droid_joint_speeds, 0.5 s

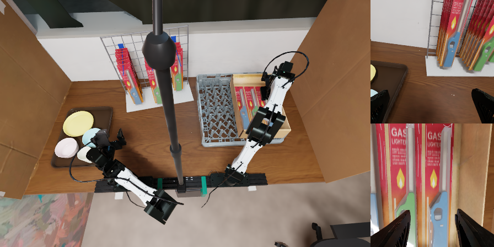R joints -30 112 110 -67 -1 -31, 392 -483 215, 33 -19 -92, -2 -98 19, 49. L joints 53 20 8 -1 50 2, 223 337 200, 99 6 -13, 7 -99 12, 91. Camera -186 -19 976, 49 -1 -87, -4 -100 -1

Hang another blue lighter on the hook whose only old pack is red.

[-0.03, 0.31, 0.49, -0.33, 0.06, -0.03, 0.45, 0.00, 0.00, 0.00, 0.00, 0.00, 0.00, 0.00]
